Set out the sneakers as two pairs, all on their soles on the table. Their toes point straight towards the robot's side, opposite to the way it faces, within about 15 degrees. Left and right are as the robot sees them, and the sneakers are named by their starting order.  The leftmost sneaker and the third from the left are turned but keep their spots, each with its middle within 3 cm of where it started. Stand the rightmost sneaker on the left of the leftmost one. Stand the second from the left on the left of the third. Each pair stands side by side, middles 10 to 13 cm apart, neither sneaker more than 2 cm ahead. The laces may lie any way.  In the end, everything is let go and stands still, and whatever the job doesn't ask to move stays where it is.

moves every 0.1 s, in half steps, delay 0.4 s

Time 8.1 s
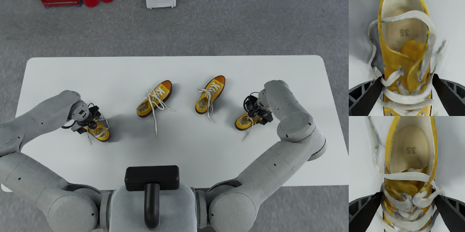C570 R600781353501600499442502581078e593661296 L406781340499600500435499424076e382664285

R454448487e513482467 L502456511
R485480498e510500484 L504482507
L503496503
L501496502
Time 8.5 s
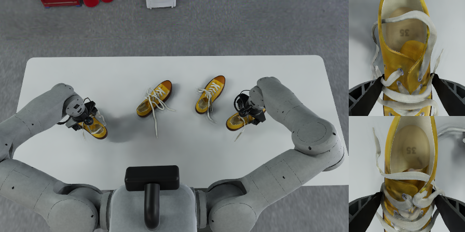C570 R584763347500600499442501582078e596650287 L405766340499600499435499424076e379660279

L501496502
L501496502
hold
hold
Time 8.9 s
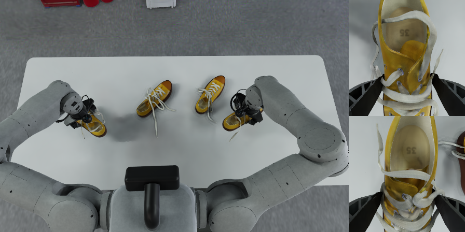C570 R582760346500600499442501581078e598648284 L405764341500600500435500424076e378660277

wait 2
R494498505502494499490e497498503
R475496517505478493490e485490516
R443494529506458489490e469482535
R407494534508436488490e451478551
R373498532507418486490e437476561
R341508513502406487490e420478570
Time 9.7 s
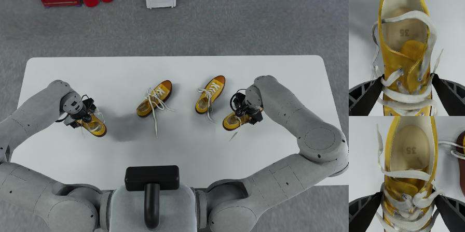C570 R581760348503600501437501578078e595647286 L405763341500600500435500424076e378660277

R312520487499396490490e409484572
R298532452495390494490e399492570
R294542415489388496490e392502566
R310546382486390496490e391510558
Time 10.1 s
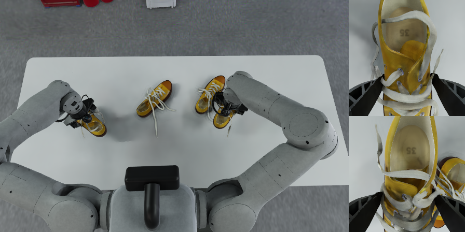C570 R557759355509599511406505533078e584643297 L405763341500600500435500424076e378660277

R333544359483398499490e397516546
R363538351482410500490e406520535
R397530362482424500490e419520526
R431522385486442499490e438518517
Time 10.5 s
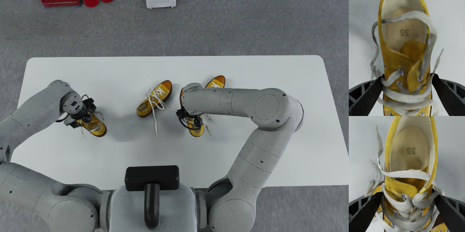C570 R517766342504599512411509455078e564643309 L405763341500600500435500424076e378660277

R462512430492466499490e463512509
R487506467494486500490e486506505
R498502491
R500502497
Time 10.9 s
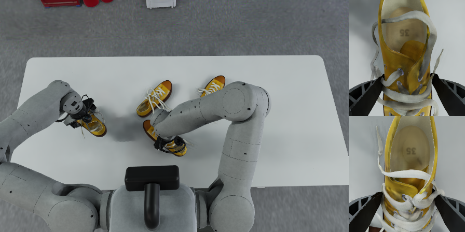C570 R494772316500600502448502415078e548645315 L405763341500600500435500424076e378660277

hold
hold
hold
hold
